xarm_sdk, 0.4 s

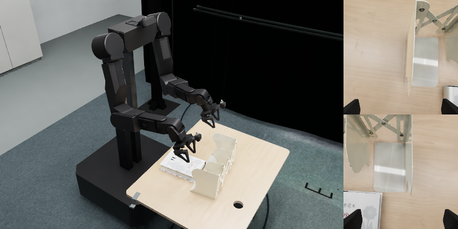R 632 -235 226, 51 8 -86, 17 -99 1, 72. L 598 71 228, 51 10 -85, 17 -98 -1, 73. Base. Camera 1229 -1237 1259, -48 67 -56, 82 58 0
right.set_servo_cartesian([632.1, -235.0, 226.1, 179.2, -31.0, 10.2])
right.set_gripper_position(616)
left.set_servo_cartesian([598.0, 70.9, 227.7, -179.6, -31.3, 9.9])
left.set_gripper_position(617)
base.move(0.0, 0.0, 0.0)

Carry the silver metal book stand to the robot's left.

right.set_servo_cartesian([632.1, -235.1, 226.1, 179.2, -31.0, 10.2])
right.set_gripper_position(617)
left.set_servo_cartesian([598.1, 70.7, 227.9, -179.7, -31.4, 9.8])
left.set_gripper_position(618)
base.move(20.2, -1.5, 0.0)
